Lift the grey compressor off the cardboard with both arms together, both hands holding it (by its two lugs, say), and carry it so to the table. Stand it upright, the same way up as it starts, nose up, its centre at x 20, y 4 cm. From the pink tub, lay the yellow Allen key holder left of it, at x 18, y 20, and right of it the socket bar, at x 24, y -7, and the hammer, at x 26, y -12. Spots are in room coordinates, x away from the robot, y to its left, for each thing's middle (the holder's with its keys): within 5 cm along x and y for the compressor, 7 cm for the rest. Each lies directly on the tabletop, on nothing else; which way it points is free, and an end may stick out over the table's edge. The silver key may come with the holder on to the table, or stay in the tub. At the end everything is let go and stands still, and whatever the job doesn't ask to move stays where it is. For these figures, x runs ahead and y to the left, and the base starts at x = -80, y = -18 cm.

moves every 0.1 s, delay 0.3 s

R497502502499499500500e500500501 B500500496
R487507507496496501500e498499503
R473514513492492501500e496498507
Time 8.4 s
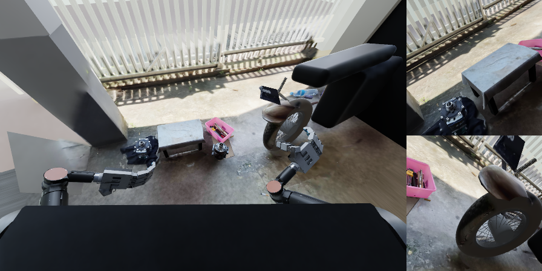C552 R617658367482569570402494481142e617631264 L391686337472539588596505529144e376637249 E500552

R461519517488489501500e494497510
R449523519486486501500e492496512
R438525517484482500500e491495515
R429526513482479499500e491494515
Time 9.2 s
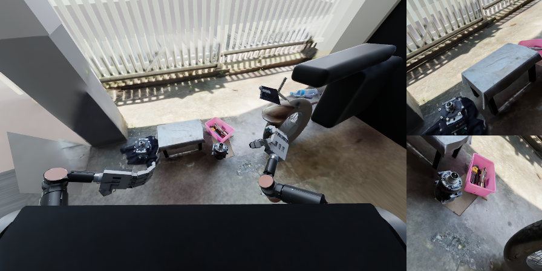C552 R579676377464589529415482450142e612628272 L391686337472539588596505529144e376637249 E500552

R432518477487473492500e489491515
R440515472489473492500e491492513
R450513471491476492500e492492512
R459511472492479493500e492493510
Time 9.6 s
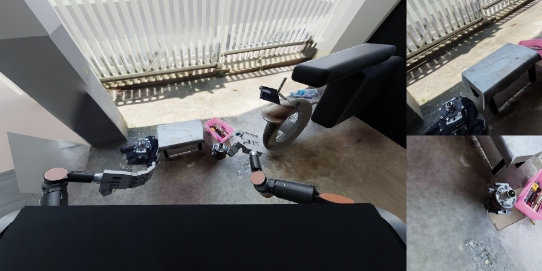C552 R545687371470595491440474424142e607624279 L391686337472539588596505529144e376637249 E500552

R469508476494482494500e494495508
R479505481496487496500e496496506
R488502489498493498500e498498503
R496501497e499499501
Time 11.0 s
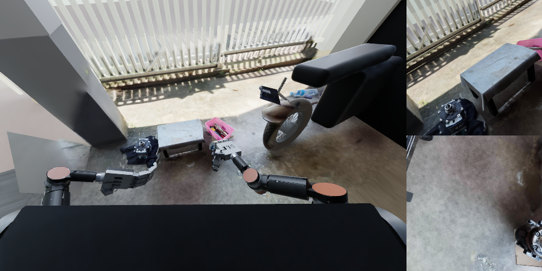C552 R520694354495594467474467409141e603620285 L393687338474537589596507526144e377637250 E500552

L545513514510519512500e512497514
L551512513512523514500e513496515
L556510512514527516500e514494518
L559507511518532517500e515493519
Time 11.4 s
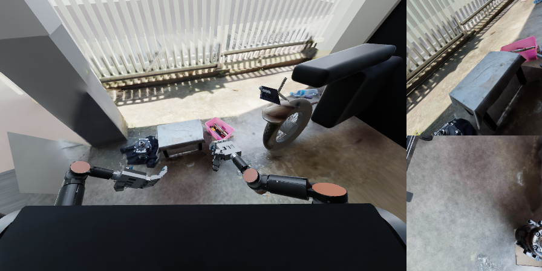C552 R520694354495594467474467409141e603620285 L408693344490524596598519506144e381636255 E500552

L561504508520536518500e514492519
L563500506522539520500e514490520
L561498503525542521500e514489520
L559496499527545522500e513489519
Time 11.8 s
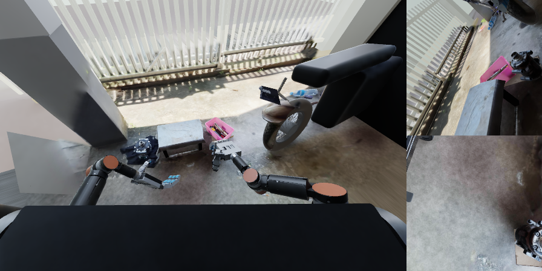C552 R520694354495594467474467409141e603620285 L432697349532502595583547471144e387633262 E500552

L556495495529547523500e512488519
L550495493530549524500e511487518
L542496492530549525500e511487518
L534498493530549526500e509486518
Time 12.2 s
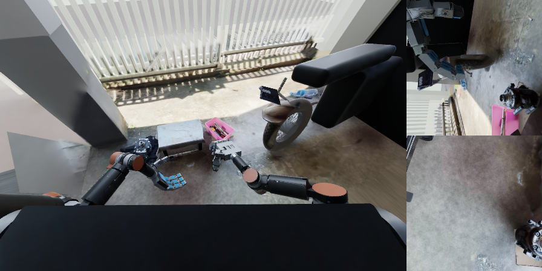C552 R520694354495594467474467409141e603620285 L459697349586493551532585457144e393628271 E500552

L526499495529548527500e508486518
L518498499529545526500e507486516
L512498502528542526500e506487515
L506499505526539527500e506487514
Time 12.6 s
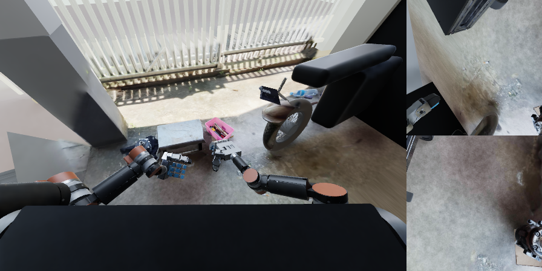C552 R520694354495594467474467409141e603620285 L475696346594526478473596501144e397623279 E500552

L502497508525535525500e505488513
L500496511522530522500e503489511
L499496512519525519500e504490509
L498495510515519516500e503492508
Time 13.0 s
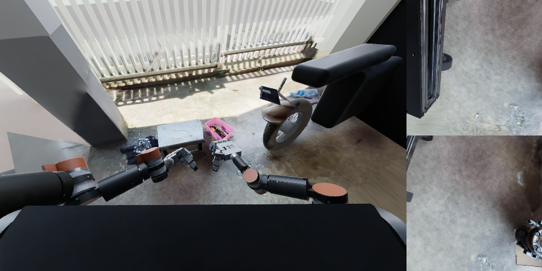C552 R520694354495594467474467409141e603620285 L479696347547574452458567561143e400617285 E500552

L498496508511514512500e502494505
L500498505506508506500e501497503
L500499502502502502500e501499501
hold
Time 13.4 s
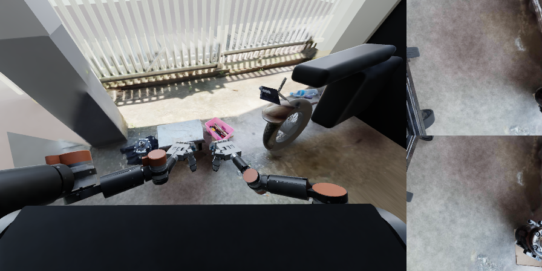C552 R520694354495594467474467409141e603620285 L478694352507593464470536588144e401613289 E500552

hold
hold
hold
B505500499
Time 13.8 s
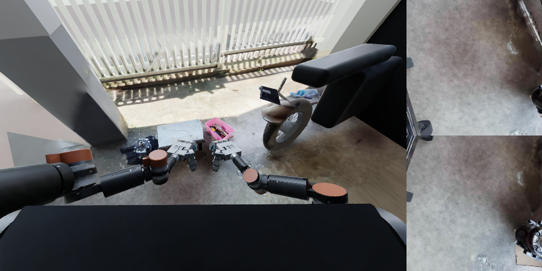C552 R520694354495594467474467409141e603620285 L478694353502595467472532591144e401612290 E500552

B510499497
B515499496
B519499495
B520498495
B521498494
B521498494
B521498494
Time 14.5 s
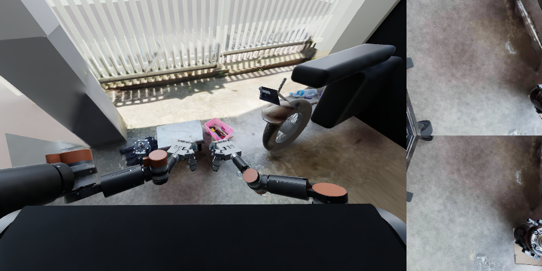C552 R521696346495594467473467410141e602622276 L479696346502595467474532591144e401614284 E500552

B521498494
B521498494
B521498494
B521498493
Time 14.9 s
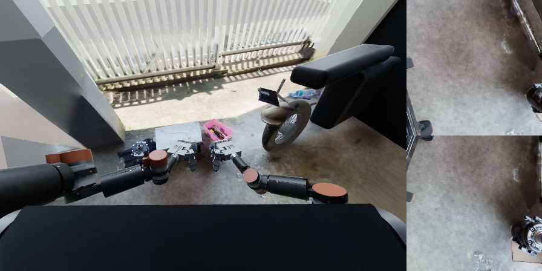C552 R523694351495594467474467410141e605620281 L481694351502595467473532591144e403613288 E500552

B521498493
B521498494
B521498494
B521498494
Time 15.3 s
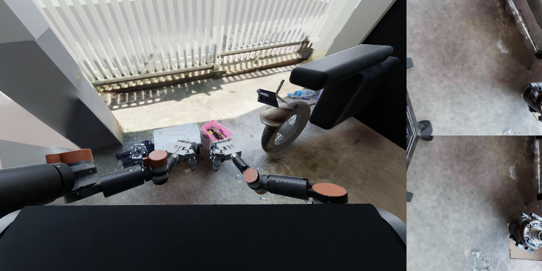C553 R520693347495594467475467409141e603619279 L478693347502595468472532591144e401611283 E500552

B521497494
B521497494
B521497494
B521498493
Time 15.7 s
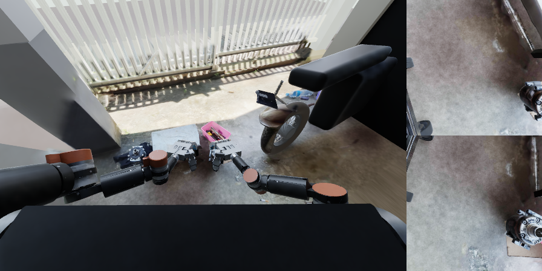C552 R521695349495594467473467410141e602622279 L479695349502595467474532591144e401614287 E500552

B521498493
B521498494
B521498494
B521498494
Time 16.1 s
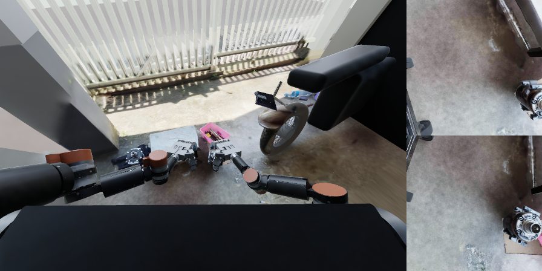C553 R523693346496594467476467409141e606620279 L481693345503595468471532590144e405612281 E500552

B521498494
B521498494
B521498493
B521498494
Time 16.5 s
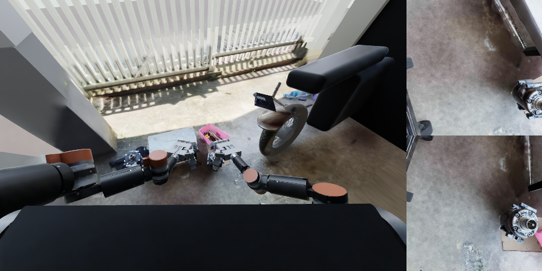C552 R520696349495594467474467410141e602622279 L478696349502595467473532591144e400614286 E500552

B521498494
B521498494
B521498493
B521498493
